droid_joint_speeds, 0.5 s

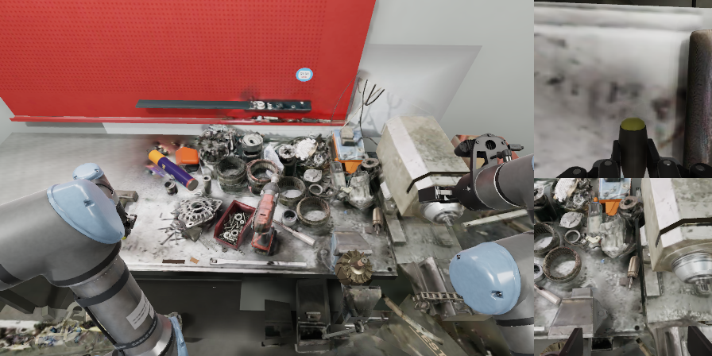R joints -72 -53 -111 -77 81 15, 375 -412 441, 51 -1 -86, 1 -100 1, 87. L joints -56 -106 -118 -46 90 -150, 482 520 41, -1 0 -100, -8 100 0, 25. Camera -52 -24 959, 67 3 -74, 5 -100 1

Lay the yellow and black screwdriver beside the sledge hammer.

[0.00, 0.00, 0.00, 0.00, 0.00, 0.00, 0.01, 0.01, 0.02, -0.02, 0.00, 0.00, 0.02, 1.00]
